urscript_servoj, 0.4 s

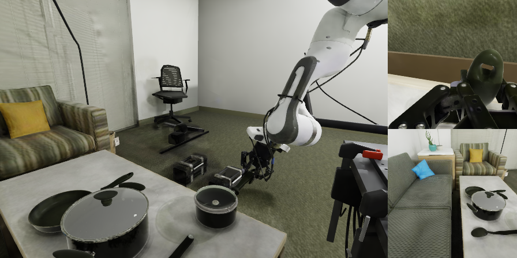R joints -60 78 16 -108 -20 195 -115, 458 -289 86, 36 4 -93, -90 28 -34, 32. Camera 291 480 516, 45 -85 -29, -88 -47 0
servoj([-1.0388, 1.3569, 0.2823, -1.8796, -0.3413, 3.4000, -1.9986])
rq_move(163)

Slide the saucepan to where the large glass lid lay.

servoj([-1.0388, 1.3545, 0.2823, -1.8796, -0.3413, 3.4000, -1.9947])
rq_move(254)
